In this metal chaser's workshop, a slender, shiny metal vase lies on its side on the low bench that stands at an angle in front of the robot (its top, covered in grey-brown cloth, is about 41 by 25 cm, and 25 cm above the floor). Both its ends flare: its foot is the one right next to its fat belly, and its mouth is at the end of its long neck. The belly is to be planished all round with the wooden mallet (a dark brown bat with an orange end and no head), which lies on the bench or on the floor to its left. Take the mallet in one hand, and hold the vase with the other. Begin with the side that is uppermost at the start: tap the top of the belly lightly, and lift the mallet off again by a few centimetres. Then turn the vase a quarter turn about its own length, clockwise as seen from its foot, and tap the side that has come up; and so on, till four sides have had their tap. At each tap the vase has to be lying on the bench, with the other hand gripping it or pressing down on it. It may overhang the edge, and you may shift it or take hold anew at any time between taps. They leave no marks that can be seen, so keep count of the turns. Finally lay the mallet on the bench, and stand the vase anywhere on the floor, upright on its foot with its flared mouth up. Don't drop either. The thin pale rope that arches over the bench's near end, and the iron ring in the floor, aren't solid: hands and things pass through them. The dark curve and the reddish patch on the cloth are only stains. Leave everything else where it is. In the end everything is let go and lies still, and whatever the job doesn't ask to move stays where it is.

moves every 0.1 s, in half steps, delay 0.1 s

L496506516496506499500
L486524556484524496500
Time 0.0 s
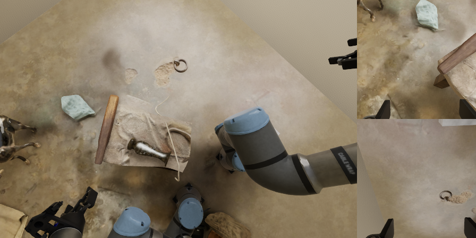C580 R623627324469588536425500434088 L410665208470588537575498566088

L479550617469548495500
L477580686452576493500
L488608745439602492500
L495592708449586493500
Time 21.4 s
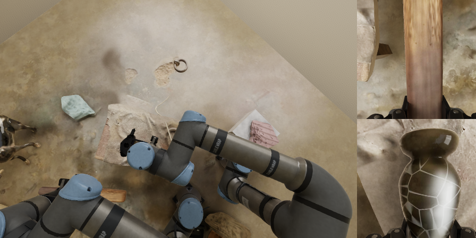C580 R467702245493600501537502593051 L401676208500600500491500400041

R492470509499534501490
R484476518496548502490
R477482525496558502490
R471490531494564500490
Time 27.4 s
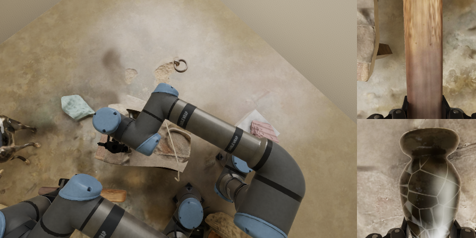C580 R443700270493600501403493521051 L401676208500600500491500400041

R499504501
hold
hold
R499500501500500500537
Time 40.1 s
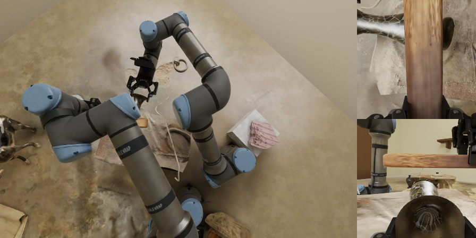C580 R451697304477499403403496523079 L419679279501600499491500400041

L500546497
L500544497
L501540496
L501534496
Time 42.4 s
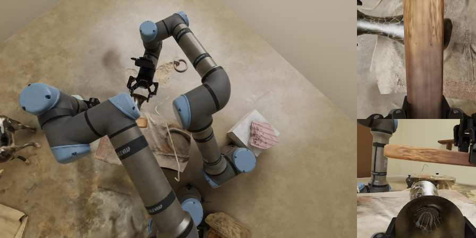C580 R451697303477499403403491523079 L420677278501600499491499400041

R520500496515500563490 L520502496501500501490
R521500498516500565490 L520502496
R521500498516500565490 L520502496
R521500498515500566490 L520502496502500504490
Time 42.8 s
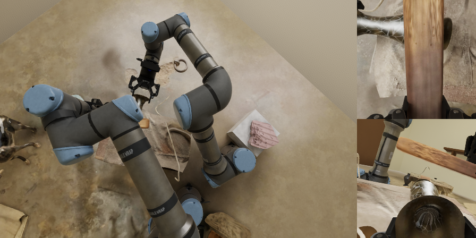C580 R453697303477498403409466522079 L422677278501600500491500400041

R521498498515500566490 L521502495
R521498498515500566490 L521502495
R521498498517500567490 L521502495
R521498498517500567490 L521502495
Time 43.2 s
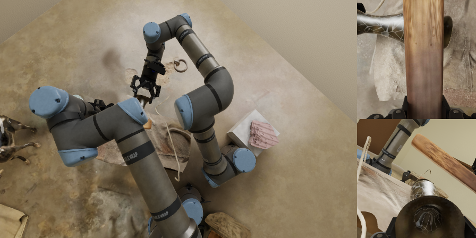C580 R455697302478498402421441519079 L424678277500600500491500400041

R520498496517500567490 L520502496
R520500496516500565490 L520502496500500503490
R515500498513500550490 L515502498
R515500498512500546490 L515502498
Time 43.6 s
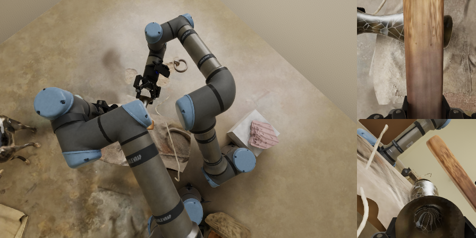C580 R458697302478499402441421514079 L426678276499600500491500400041

R515500498511500543490 L514502497
R514500499510500542490 L514500497
R514500499509500541490 L514500497
R514502499510500539490 L513500498
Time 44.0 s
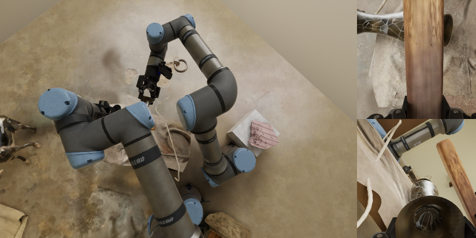C580 R459697301478499402456411511079 L428678276498600500491500400041

R513502498510500536490 L513502498500500503490
R511502500510500534490 L510502498
R511502500508500532490 L510502498
R511502500508500529490 L510502498
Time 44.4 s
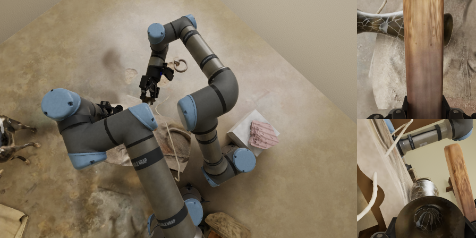C580 R460697301478499402471405507079 L429678276498600500491500400041

R511502500507500528490 L510500498
R511502500507500528490 L510500498
R510502501508500527490 L510500498
R508502500508500527490 L510500498
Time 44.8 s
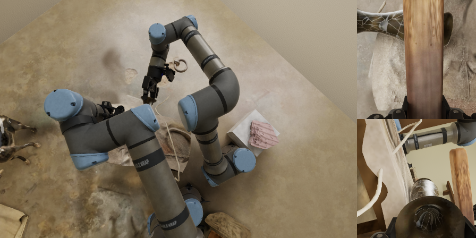C580 R461698301478499402482402505079 L430678275497600500491500400041

R508502500508500527490 L510502498
R508502500507500528490 L510502498
R508502500507500528490 L508502500501500501490
R508502500505500527490 L508502500
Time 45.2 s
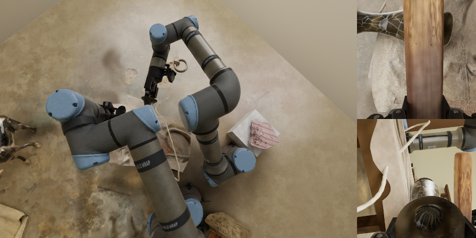C580 R462698301478499402493400502079 L431678275497600500491500400041

R508502500505500521490 L506500500
R507502501505500513490 L506500500
R504500501503500508490
hold
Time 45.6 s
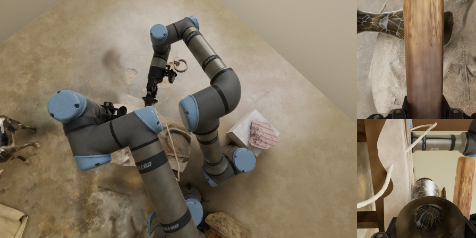C580 R463698300478499402502400500078 L432678275497600500491500400041

hold
hold
hold
hold
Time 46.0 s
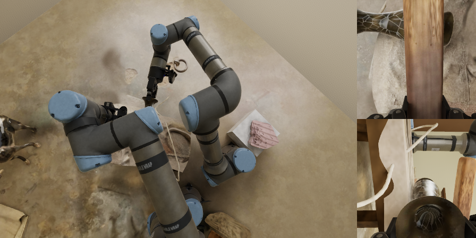C580 R463698300479499402504400500078 L432678275497600500491500400041

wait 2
L500512500
L500524500
L500534500
L499540499499500501490
L499544499
L499544499
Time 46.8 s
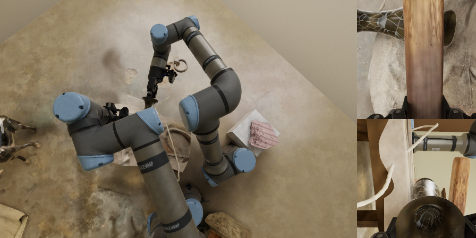C580 R463698301479500402504400500078 L432682275497600500491500400041

L500542500
L500540500
L500534500
L500530500
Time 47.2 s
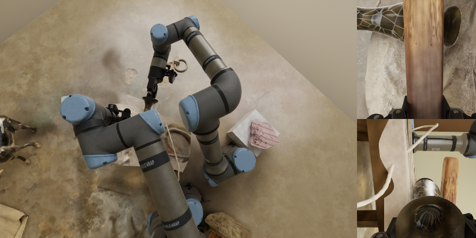C580 R463698301479500402504400500078 L432687275496600500491500400041

L500502500
L500478500
L500444500
L499416501
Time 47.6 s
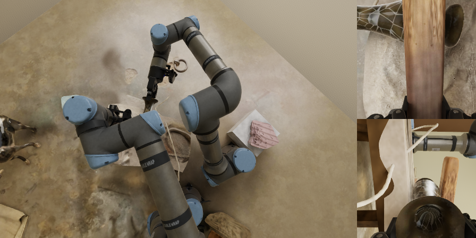C580 R463698301479500402504400500078 L432688275496600500491500400041

L499428501
L500448500
L500468500
L500484500
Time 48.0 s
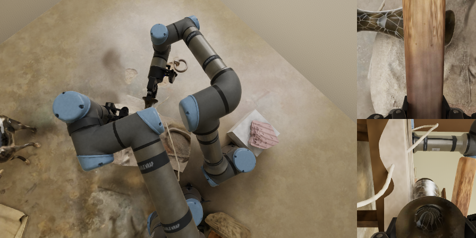C580 R463698301479500402504400500078 L432680275496600500491500400041

L500492500
hold
hold
hold
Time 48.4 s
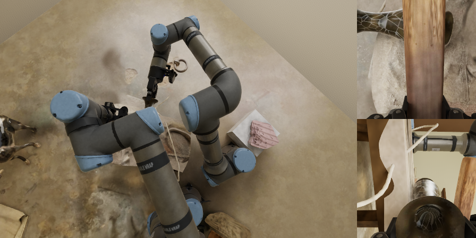C580 R463698301479500402504400500078 L432678275496600500491500400041

hold
R506500500505500515490 L504500501
R510500498507500531490 L508500500500500503490
R514500497512500546490 L514502499
R517500497513500556490 L517502497
R518500495514500562490 L518502495
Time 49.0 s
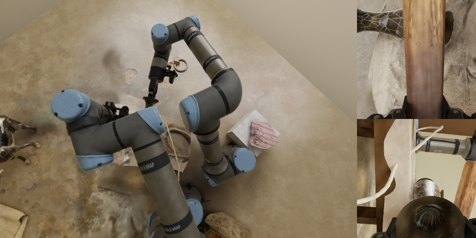C580 R464698300479500402514401497078 L433678275496600500491499400041

R518498495514500565490 L521502495
R518498495514500565490 L521502495500500503490
R520498496515500566490 L521502495
R520498496515500566490 L521502495
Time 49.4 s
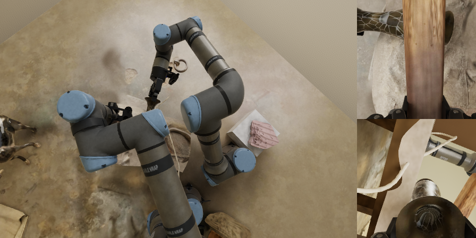C580 R466698300479500402540409491078 L435678275495600500491499400041

R521498495515500566490 L521502495502500504490
R521498495515500566490 L521502495
R521498495514500567490 L521502495
R521496495514500567490 L521502495
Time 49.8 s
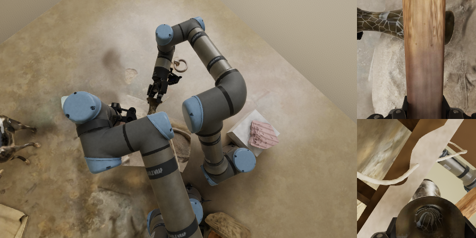C580 R469698300479500402563424486078 L438678274493600500491500400041

R521496495514500565490 L520502494
R515498495510500551490 L515502495
R515498495509500546490 L515502495500500503490
R514498497509500544490 L514502497
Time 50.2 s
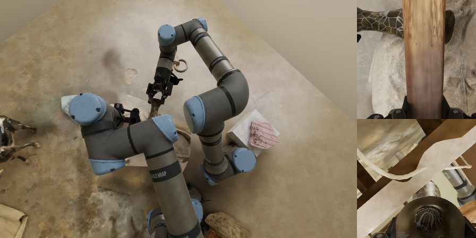C580 R471697299478500402581444482078 L440679274493600500491500400041

R514498497509500541490 L513502495
R514498497509500541490 L513502495
R513498495508500538490 L511502497
R511498497508500535490 L511500497
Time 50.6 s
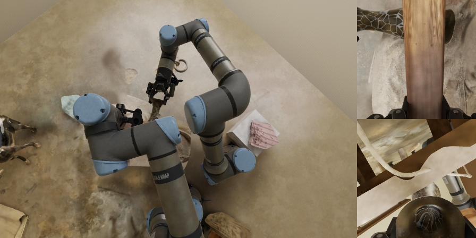C580 R473697299478500402589460480078 L442679273492600500491500400041

R511498497508500532490 L511500497
R511498497507500531490 L510500498500500503490
R510498498507500528490 L508502497
R508498497505500527490 L508502497
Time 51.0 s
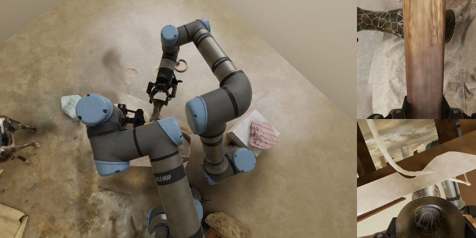C580 R474697298478500402594474479078 L443679273492600500491500400041

R508498497504500525490 L508502497
R508498497505500524490 L508502497
R507498498504500520490 L506502497
R507498498504500520490 L506502497
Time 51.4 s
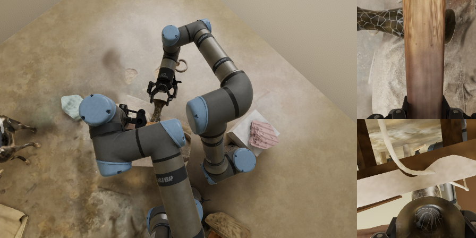C580 R475697298478500402596485479078 L444679273491600500491499400041

R507500498505500521490 L506502497
R508500497504500523490 L507502498
R508500497505500524490 L508502497
R508500497505500524490 L508500497
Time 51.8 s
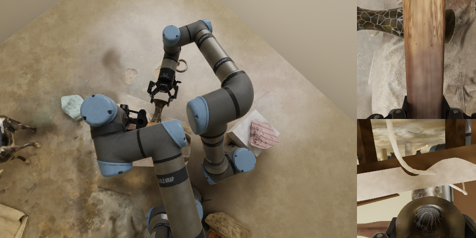C580 R476697298478500402597494478078 L445679273491600500491499400041

R507498498504498520490 L507500498
R506498497503498514490 L504500498
R504498498502500510490
hold
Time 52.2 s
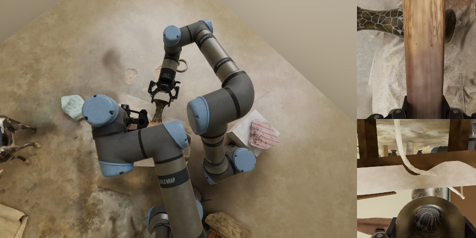C580 R477697298479500402598503479078 L446679273491600500491500400041

hold
hold
hold
hold
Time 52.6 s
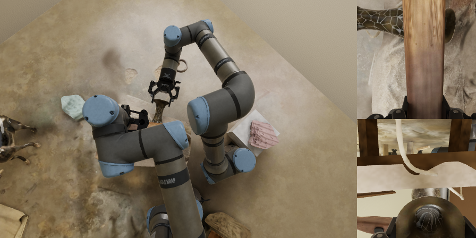C580 R477697298478500402598505478078 L446679272491600500491499400041

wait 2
L500510500
L500518500
L500526500501500501490
L500530500
L500534500
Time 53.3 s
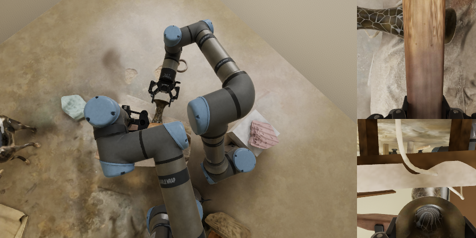C580 R477697298478500402597505478078 L446681272491600500491500400041

L500536500
L500536500
L500536500
L500536500
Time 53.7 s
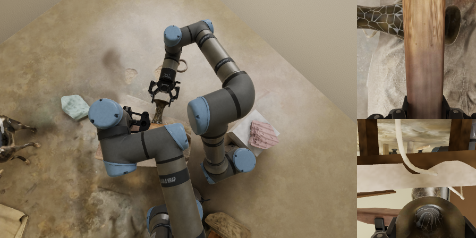C580 R477697298478500402598504478078 L446685272490600501491500400041

L500536500
L500532500
L501526501
L501502501
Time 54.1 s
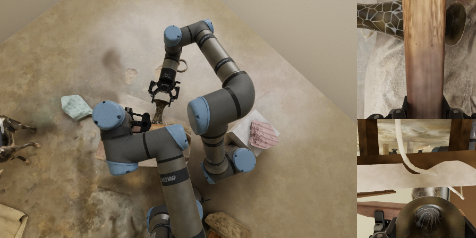C580 R477697298478500402598504478078 L446689272490599501491500400041

L501476501
L501444501
L499416501
L499428501
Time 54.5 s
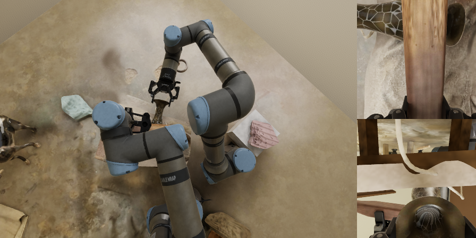C580 R477697298478500402598505478078 L446687272490599501491500400041

L500446500
L500468500
L500484500
L500492500
